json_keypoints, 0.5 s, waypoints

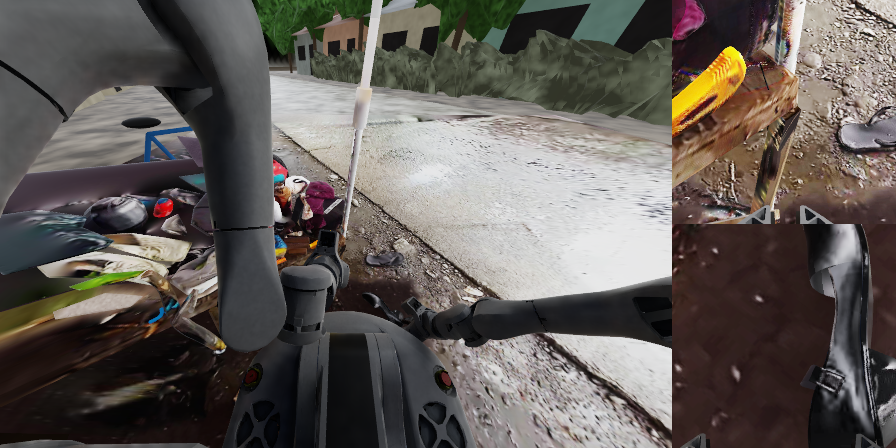R 352 -226 143, 31 23 -92, 61 -79 1, 65. L 408 35 496, 71 -11 -69, -15 -99 0, 10. Base. Camera 46 25 967, 76 1 -66, 1 -100 0
{"right": {"points": [314.6, -254.4, 253.5, 325.7, -192.9, 142.6, 377.7, -259.8, 143.1]}, "left": {"points": [322.5, 47.6, 579.4, 405.9, 20.3, 496.2, 410.4, 49.6, 496.3]}, "base": [0.0, 0.0, 0.000]}

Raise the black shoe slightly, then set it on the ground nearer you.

{"done": true}
